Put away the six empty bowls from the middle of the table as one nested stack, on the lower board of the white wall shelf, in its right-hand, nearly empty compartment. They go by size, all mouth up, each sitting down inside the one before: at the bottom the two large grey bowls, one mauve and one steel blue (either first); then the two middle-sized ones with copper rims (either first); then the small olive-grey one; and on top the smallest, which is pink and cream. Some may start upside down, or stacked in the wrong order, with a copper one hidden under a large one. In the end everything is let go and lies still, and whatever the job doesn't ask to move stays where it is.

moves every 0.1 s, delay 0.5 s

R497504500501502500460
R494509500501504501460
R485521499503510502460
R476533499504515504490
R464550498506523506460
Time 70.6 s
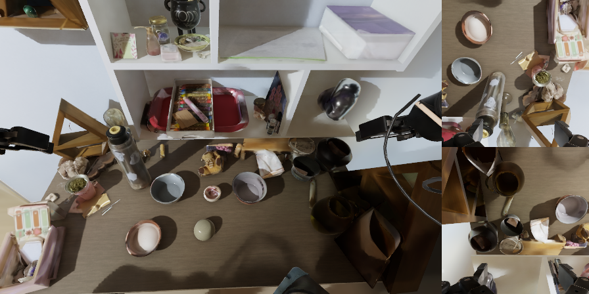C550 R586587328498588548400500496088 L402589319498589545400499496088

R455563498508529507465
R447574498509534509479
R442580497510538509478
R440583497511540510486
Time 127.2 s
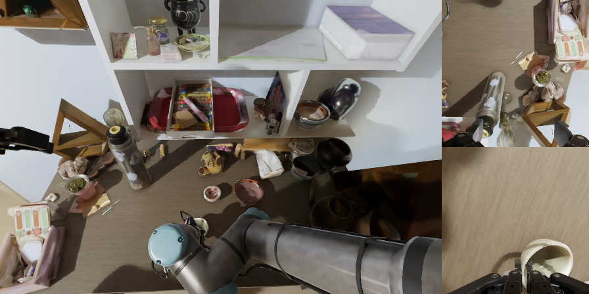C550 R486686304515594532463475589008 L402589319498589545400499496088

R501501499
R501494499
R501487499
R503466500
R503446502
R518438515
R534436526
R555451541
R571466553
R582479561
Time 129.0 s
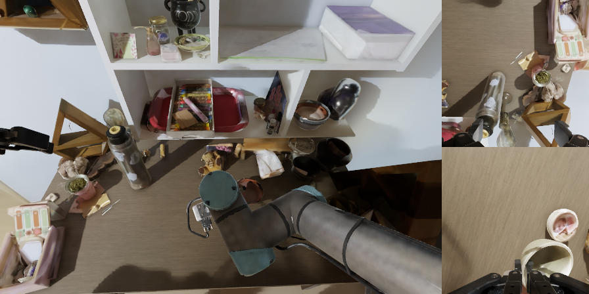C550 R514666325515594531463477590008 L402589319498589545400499496088

R508509506
R504505503
R502502501
hold
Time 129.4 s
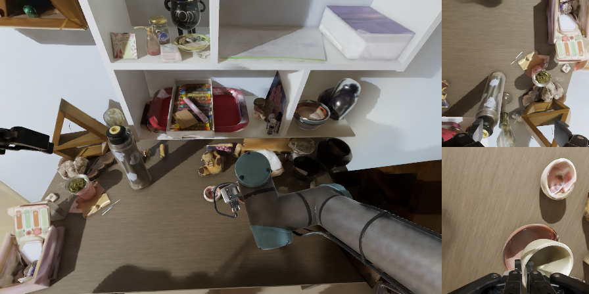C550 R530667336515594531463476590008 L402589319498589545400499496088

hold
hold
hold
R499503501
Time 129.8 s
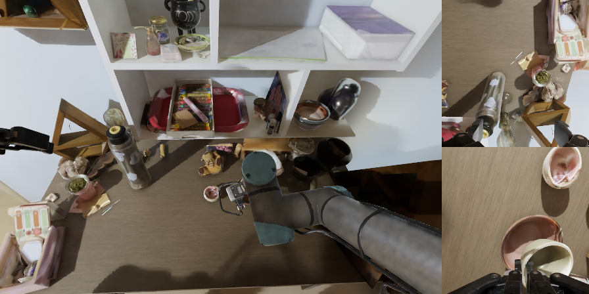C550 R533670338515594531463476590008 L402589319498589545400499496088

R498508502
R497518503500500501493
R496526504
R496530504
R496532503
R497528502
R498523501
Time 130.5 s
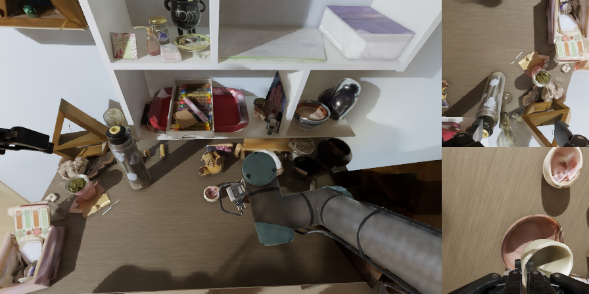C550 R533671339515594531463476590008 L402589319498589545400499496088

R498516500
R499510500
R499505501500500501514
R499502501500500501513
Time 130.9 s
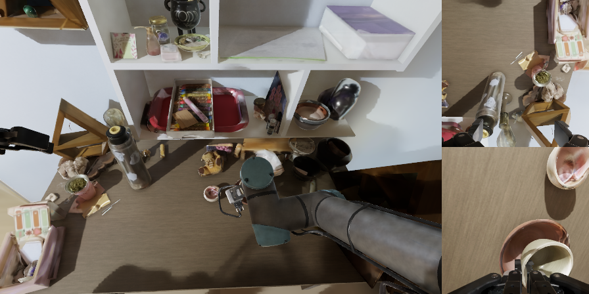C550 R533678340515594531463476590008 L402589319498589545400499496088

R499500501500500501513
R499500501500500501513
R499500501500500500508
hold
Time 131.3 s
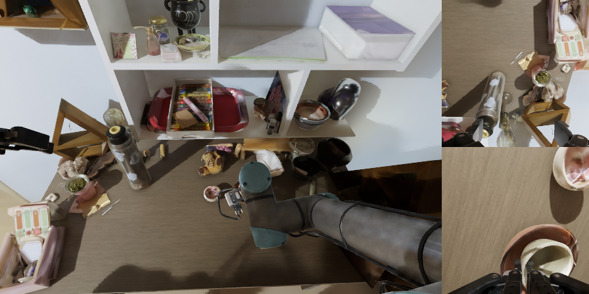C550 R532682340514594531463476590008 L402589319498589545400499496088

hold
hold
hold
hold
